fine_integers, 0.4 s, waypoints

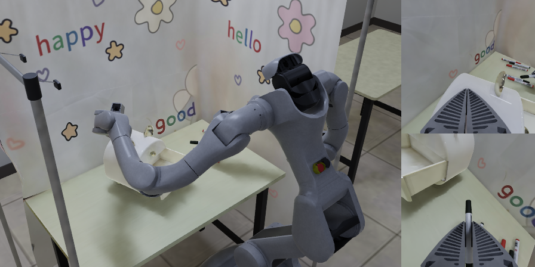R 493 -89 127, 60 35 -71, 74 -59 33, 13. L 621 242 251, 52 -55 -66, -73 -69 0, 0. Camera -794 1015 1332, 63 -53 -56, -64 -77 0
49342,-8883,12692,-25245,-14216,-11833,1263,62072,24171,25079,23849,-10293,10881,0

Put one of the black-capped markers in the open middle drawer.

46041,5039,19486,-21769,-15370,-11659,0,62072,24162,25090,23853,-10284,10876,0
